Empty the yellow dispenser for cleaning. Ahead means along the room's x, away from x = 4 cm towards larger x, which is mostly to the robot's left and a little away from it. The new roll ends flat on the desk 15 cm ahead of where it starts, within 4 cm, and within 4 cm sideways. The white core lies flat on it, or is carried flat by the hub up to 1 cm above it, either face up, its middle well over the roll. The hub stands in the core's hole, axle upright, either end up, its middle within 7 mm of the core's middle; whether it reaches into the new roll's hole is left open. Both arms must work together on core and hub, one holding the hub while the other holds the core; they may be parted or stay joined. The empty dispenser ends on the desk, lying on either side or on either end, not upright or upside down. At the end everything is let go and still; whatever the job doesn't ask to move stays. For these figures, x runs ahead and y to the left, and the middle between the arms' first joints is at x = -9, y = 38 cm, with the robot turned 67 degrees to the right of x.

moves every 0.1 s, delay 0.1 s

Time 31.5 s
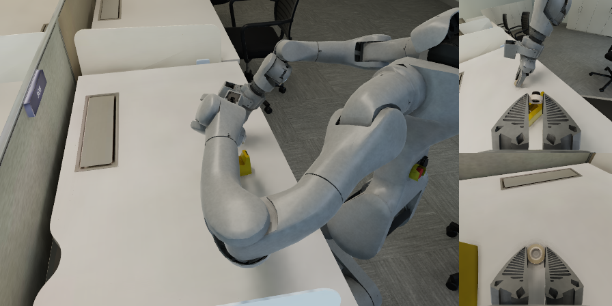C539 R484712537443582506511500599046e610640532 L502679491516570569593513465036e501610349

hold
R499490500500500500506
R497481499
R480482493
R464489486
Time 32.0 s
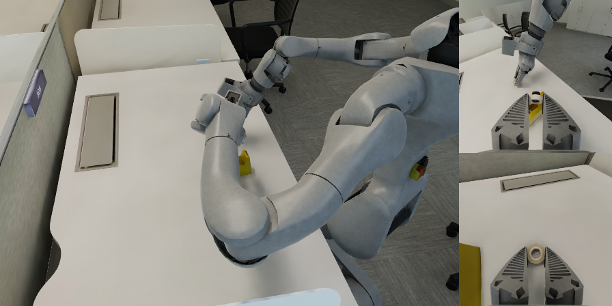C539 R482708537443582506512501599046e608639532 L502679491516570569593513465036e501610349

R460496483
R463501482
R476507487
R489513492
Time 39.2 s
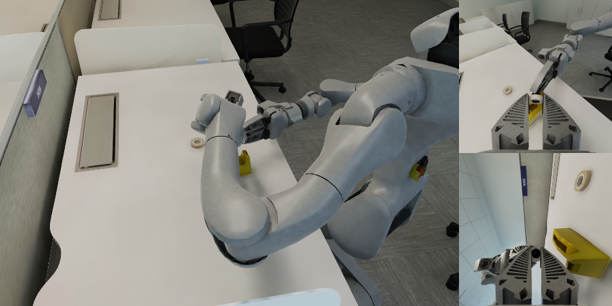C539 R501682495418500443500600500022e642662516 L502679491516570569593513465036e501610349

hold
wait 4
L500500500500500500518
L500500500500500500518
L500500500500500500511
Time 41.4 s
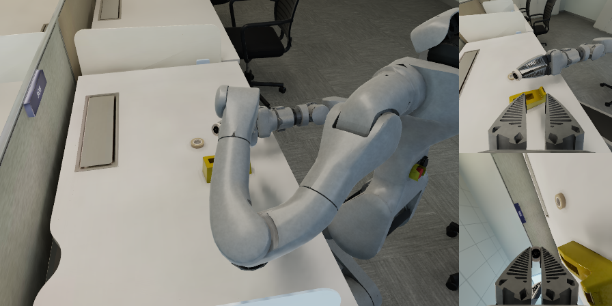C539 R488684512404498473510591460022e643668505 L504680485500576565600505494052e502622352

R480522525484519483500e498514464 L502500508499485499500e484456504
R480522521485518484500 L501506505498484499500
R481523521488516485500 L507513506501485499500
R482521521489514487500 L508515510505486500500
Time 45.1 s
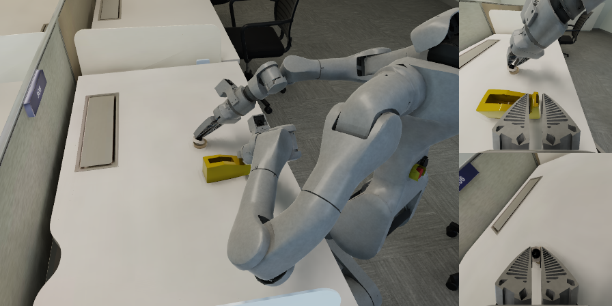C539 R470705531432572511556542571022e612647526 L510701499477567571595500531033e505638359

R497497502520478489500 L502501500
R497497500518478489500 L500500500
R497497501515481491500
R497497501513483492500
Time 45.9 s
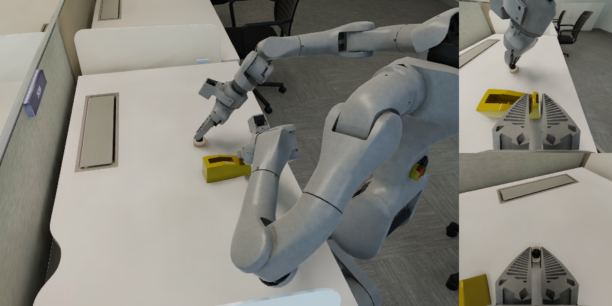C539 R469705531444582512521501598022e596630530 L510701499477567571595501531033e506640359

L502501500
hold
hold
hold
R499499501500500500516 L499500500500500500467
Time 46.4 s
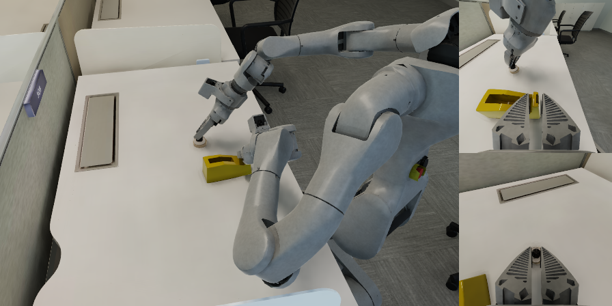C539 R469705531444582512521500598022e596630530 L510701499477567571595500531033e507641359

R499500501500500500516 L499500500500500500467
R499500500500500500511 L500500500500500500485
L500500500500500500485
L500500500500500500485
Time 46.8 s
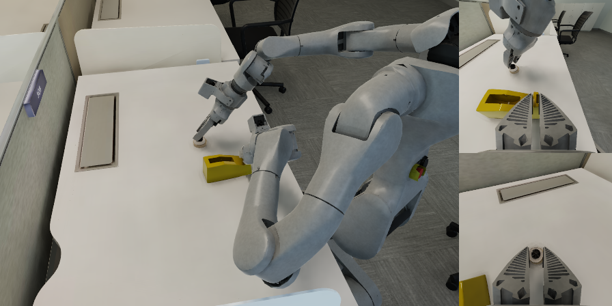C539 R469705531444582512521500598037e596629530 L510701499477567571595500530016e507639358

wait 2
R500490500 L496487499502502493490
R500481500 L492474499504504487490
R504470500 L489472496504505481490
R509466500 L490473495505506476490
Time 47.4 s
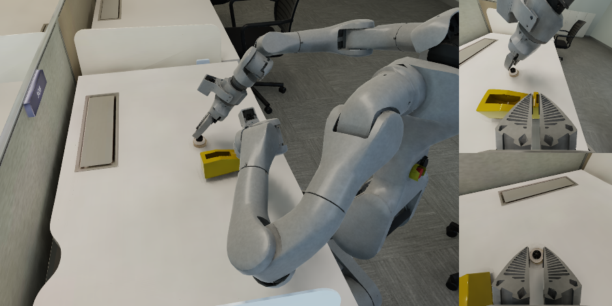C539 R470699530444582512521501598037e596627532 L508691500493565575595481525016e505632354

R514463500 L484476494505506474490
R518463499 L485479494504506472490
R515471501 L480479497505503472490
R510480502 L476475500506501472490
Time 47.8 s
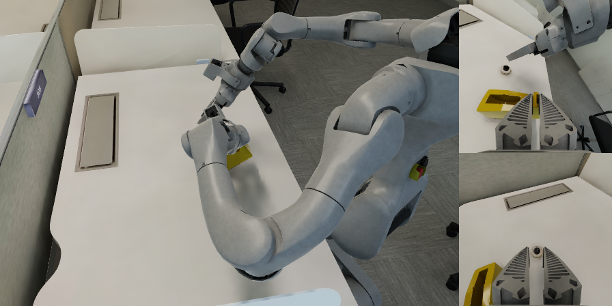C539 R475685529444582512521500598037e599624536 L502682497525556579581444515016e503625352

R505490502 L478478500506499472490
R502495502 L475478501506498473490
R501498501 L477482501506496472490e486497519
R501498501e504491506 L476484502507494472490e488500518
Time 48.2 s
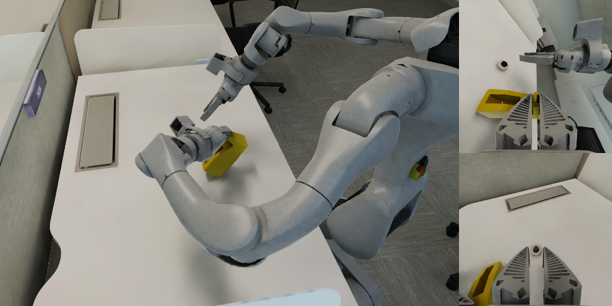C539 R477683529444582512521500598037e600622537 L496678496542539582555417511016e499625357

Re504489507 L475490501508492473490
R499497502 L475494502509491474490
L480500502509491475490
R501501499 L481505502509491477490
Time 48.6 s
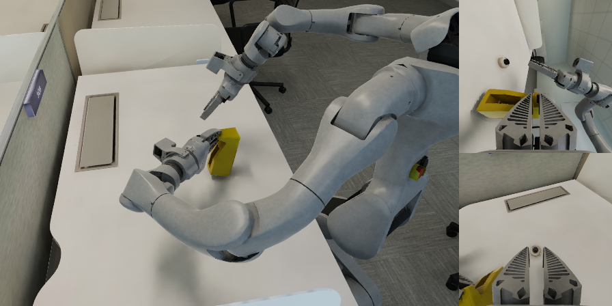C539 R477682530444582512521500598037e600620538 L488678495543513589518402506016e496629364

Re504490506 L486505502507493483490e498512515
Re504489506 L490503503505495488490e497505512
R498496503 L491502502502497495490
L495501502
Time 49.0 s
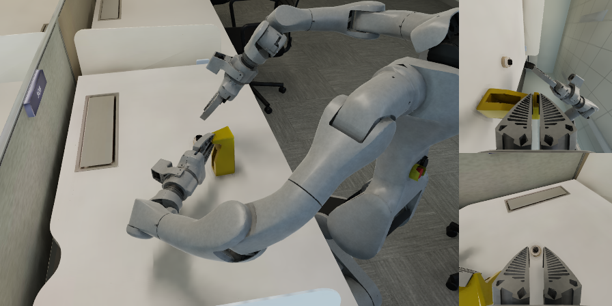C539 R476682530444582512521500598037e601618539 L483681495536497593494400499016e496635369

R501502499 L498500502
R501502500 L499499502
L499499502
L499499502
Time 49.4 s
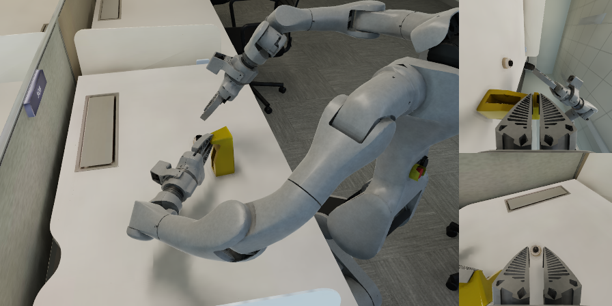C539 R477683530444582512521500598037e601618539 L483681495535496593494400498016e496635370

L499499502
hold
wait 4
L499499500501500500518
L500499500501500500518
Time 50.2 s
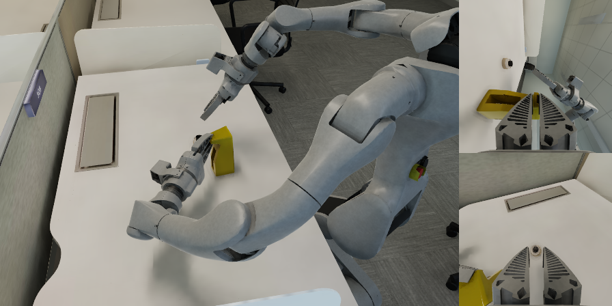C539 R477683530444582512521500598037e601617539 L483681495535496593495400498017e496635370

L500499500500499500516
hold
L501502498
hold
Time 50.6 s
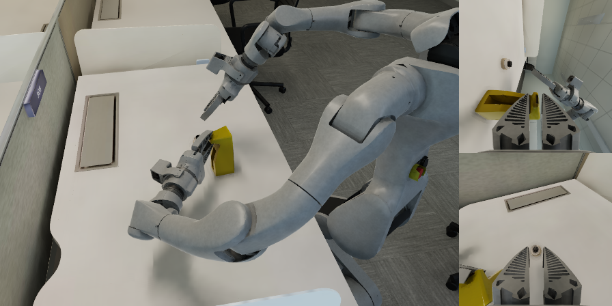C539 R477683530444582512521500598037e601617539 L483680495535496594495400498032e496636370

hold
L495500493500499500500
L490499486500497500500
L486499481499495500500
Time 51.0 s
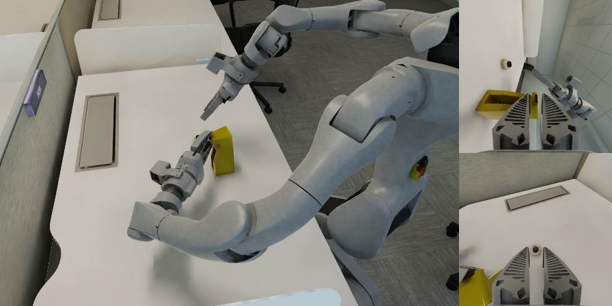C539 R477683530444582512521500598037e601617539 L481680493533496594495400497032e497635368

L487498480500495499500
L491502483499496500500
L493500488500497500500e500489491
L497501493e498491496
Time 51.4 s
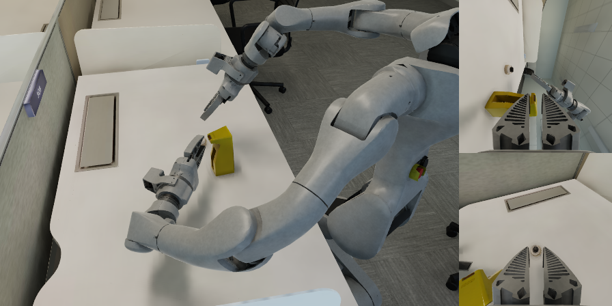C539 R477683530444582512521500598037e601617539 L477679486527496596494400497032e498632364

L497499497
L498498500
L499498501
L499498501
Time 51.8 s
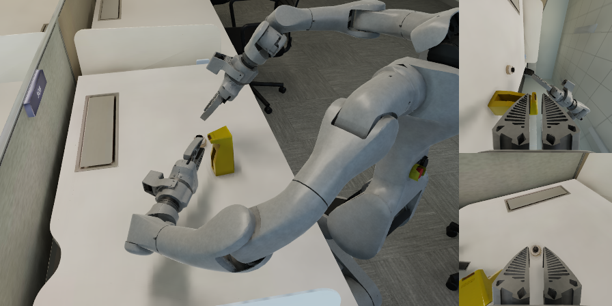C539 R477683530444582512521500598037e601617539 L476680486527496596495400497032e497631363

L499498501
hold
hold
hold
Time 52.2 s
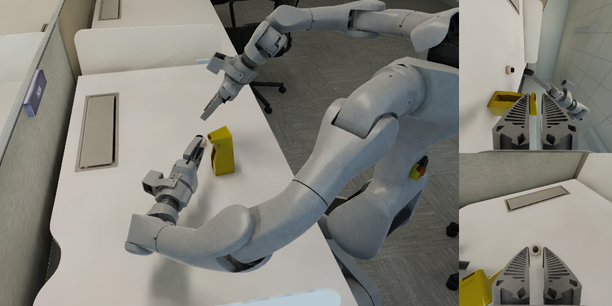C539 R477683530444582512521500598037e601617539 L476679486527496596495400497032e497631363

hold
hold
hold
hold
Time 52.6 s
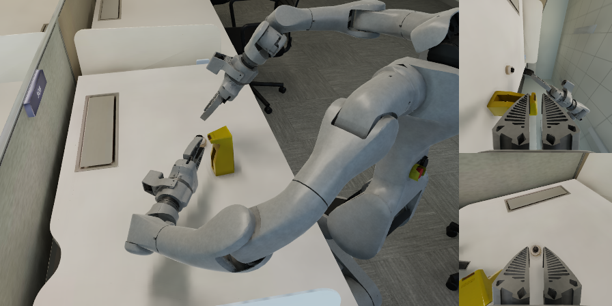C539 R477683530444582512521500598037e601617539 L476679486527496596495400497032e497631363

hold
hold
hold
hold
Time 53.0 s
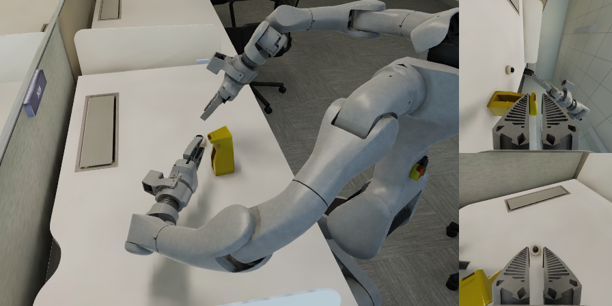C539 R477683530444582512521500598037e601617539 L476679486527496596495400497032e497631363

hold
hold
hold
hold
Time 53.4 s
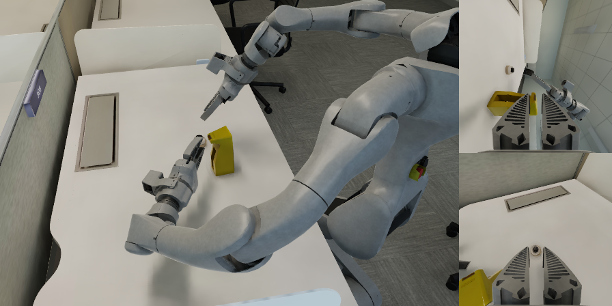C539 R477683530444582512521500598037e601617539 L476679486527496596495400497032e497631363

done
